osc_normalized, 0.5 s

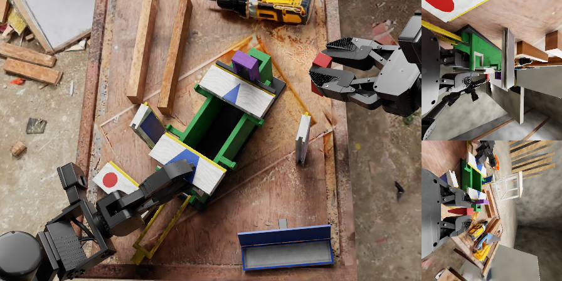R 469 -218 163, 70 57 -42, 63 -77 0, 22. L 395 44 91, 24 -97 0, 0 0 100, 15. Camera 141 -52 849, 36 5 -93, -29 -94 -17

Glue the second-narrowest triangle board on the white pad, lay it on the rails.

[0.000, 0.000, 0.000, 0.000, 0.000, 0.000, 0.86, 0.003, -0.002, -0.017, -0.007, 0.001, 0.000, 0.81]
